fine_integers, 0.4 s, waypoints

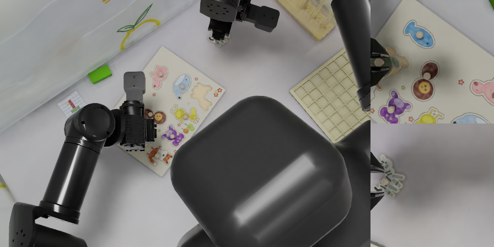R 415 -268 53, 0 0 -100, -60 80 0, 27. L 305 68 58, 0 0 -100, -57 -82 0, 11. Camera 115 66 1236, 13 -9 -99, -59 -81 0
41462,-26777,5254,10014,-29759,-55,2685,30490,6849,5795,-29970,9328,-61,1072

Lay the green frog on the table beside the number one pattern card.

39146,-22517,6006,8824,-29790,112,2782,32157,9431,6216,-31346,1967,-40,0
